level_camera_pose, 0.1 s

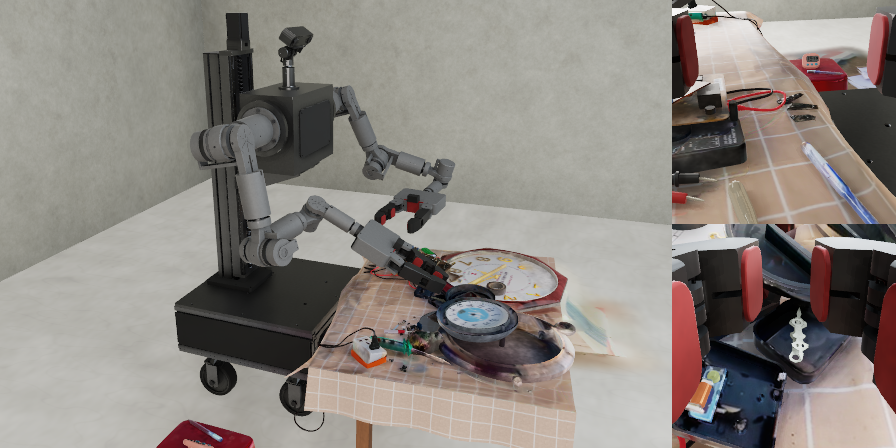R 316 798 1667, 84 46 -28, -31 -2 -95, 46. L 205 739 2027, -50 8 -86, -86 5 50, 106. Base. Camera 861, 0 34 94, 100 0 0
R579700667584546472469498405046 L551685757450508414414505550106 B500500500

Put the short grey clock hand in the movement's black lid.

R574696668584547472469499405086
